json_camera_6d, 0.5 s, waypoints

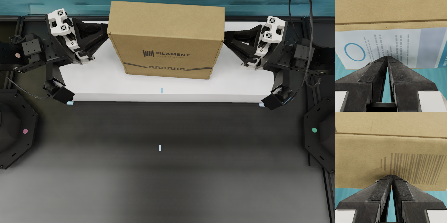R 120 -154 528, -97 -25 6, -2 -18 -98, 0. L -120 -169 525, 96 -27 1, 4 18 98, 0. Camera 671, -2 -27 -96
{"right": {"position": [0.120, -0.154, 0.528], "rotation": [-0.262, 0.950, -0.169, -0.017, -0.180, -0.984], "gripper": 0.000}, "left": {"position": [-0.120, -0.169, 0.525], "rotation": [0.270, 0.946, -0.182, 0.038, 0.179, 0.983], "gripper": 0.000}}

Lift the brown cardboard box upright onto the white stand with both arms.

{"right": {"position": [0.130, -0.154, 0.526], "rotation": [-0.267, 0.948, -0.170, -0.020, -0.182, -0.983], "gripper": 0.031}, "left": {"position": [-0.131, -0.168, 0.525], "rotation": [0.269, 0.944, -0.191, 0.029, 0.190, 0.981], "gripper": 0.031}}
